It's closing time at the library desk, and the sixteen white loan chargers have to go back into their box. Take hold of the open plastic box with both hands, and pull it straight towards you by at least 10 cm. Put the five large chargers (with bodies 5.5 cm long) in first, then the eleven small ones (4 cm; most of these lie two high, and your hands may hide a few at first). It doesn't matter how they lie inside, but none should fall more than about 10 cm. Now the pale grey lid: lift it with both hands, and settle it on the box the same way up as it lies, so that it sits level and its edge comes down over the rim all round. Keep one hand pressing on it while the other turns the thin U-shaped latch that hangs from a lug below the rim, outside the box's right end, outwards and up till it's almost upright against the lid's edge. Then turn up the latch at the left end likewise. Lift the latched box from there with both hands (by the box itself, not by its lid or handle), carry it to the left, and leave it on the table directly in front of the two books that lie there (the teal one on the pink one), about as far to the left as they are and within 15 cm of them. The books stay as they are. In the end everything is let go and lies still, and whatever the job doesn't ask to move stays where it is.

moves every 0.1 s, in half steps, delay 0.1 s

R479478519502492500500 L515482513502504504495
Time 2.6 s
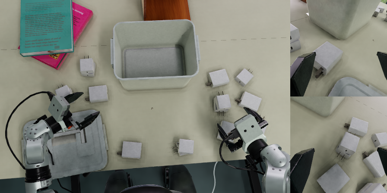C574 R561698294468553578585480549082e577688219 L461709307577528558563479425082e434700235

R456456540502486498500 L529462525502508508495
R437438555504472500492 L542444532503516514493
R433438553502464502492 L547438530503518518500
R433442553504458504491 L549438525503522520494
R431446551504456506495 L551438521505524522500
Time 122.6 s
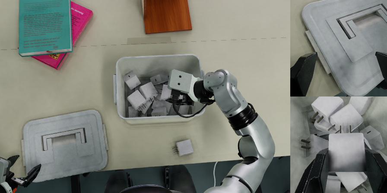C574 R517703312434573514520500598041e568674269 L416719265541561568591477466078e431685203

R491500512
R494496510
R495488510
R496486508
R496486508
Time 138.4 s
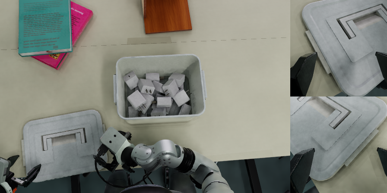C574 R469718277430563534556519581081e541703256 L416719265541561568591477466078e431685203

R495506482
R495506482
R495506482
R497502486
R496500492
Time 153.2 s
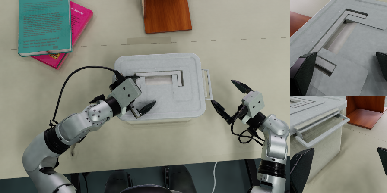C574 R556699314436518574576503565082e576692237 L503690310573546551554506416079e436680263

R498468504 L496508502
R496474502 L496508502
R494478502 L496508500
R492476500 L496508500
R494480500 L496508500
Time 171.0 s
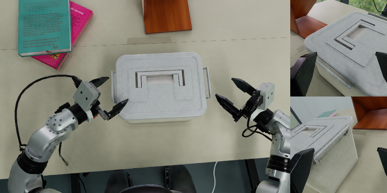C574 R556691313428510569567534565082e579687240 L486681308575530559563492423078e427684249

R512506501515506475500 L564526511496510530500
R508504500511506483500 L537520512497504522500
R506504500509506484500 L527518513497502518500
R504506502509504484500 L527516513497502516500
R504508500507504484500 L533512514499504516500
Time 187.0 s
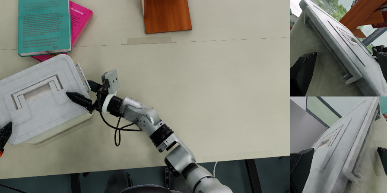C574 R450695314409499541526575561082e525695263 L408692291545494589560429464079e424685226

R451502433498472496500 L512516497492506494500
R451502431498472496500 L512514497492506494500
R451502431498474498500 L512514497492506494500
R451502431498474498500 L512514497492506494500
R464502450498480498500 L508510496494504494500
R478500467498486498500 L504508498496502496500
R489500483498492500500 L502504498498502498500
R500500498500498500500 L500500498500500500500
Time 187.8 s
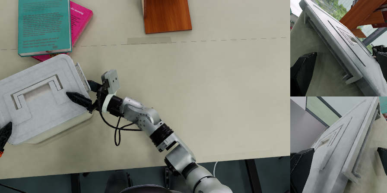C574 R450695314408500540526575561082e525695264 L407692291546494589560429464079e423685227

R510496505 L488502491
R516492505 L477502487
R532480504508490490500 L461500476492490508500
R542474496511480481500 L454506466479476515500
R549454478515482473500 L464484450477474523500
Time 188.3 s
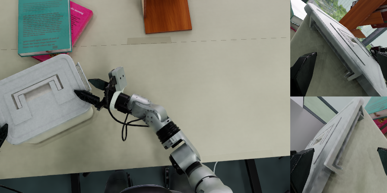C574 R457697316408505539529574561082e529695265 L404693289544497590562429467079e423683227

R540434458517486473500 L479448447485478527500
R531412434521492475500 L497420440490484532500
R532410426521498473500 L509400436496488536500
R517432445517498485500 L510426458501492524500
R504464468510496495500 L503456482503496512500
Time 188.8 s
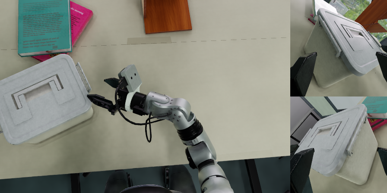C574 R468685309409521537541559569082e539695267 L402684275530517594579440486079e425678210

R497486488 L496482496e500486492
R494490492 L492496496e500486494
R492490492 L492496498
R492492494 L490500497
R492492494 L492500496
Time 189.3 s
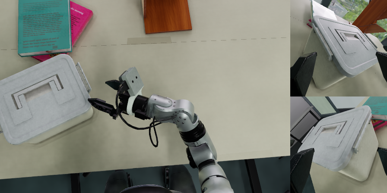C574 R469682307409521537542557571082e539695267 L402680274529516594581443485079e426676207

R494494496 L496500496
R496494498
hold
hold
hold
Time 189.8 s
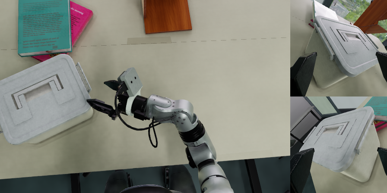C574 R469681306409521536541556572082e539695268 L402680274528516595581443486079e426676207

hold
hold
hold
hold
hold
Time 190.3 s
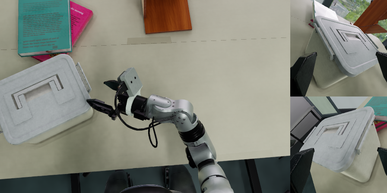C574 R468681306409521536541556572082e539695268 L402680274528516595581443486079e426676207

hold
hold
hold
hold
hold
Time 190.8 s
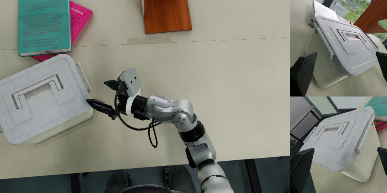C574 R468681306409521536541556572082e539695268 L402680274528516595581443486079e426676206

done
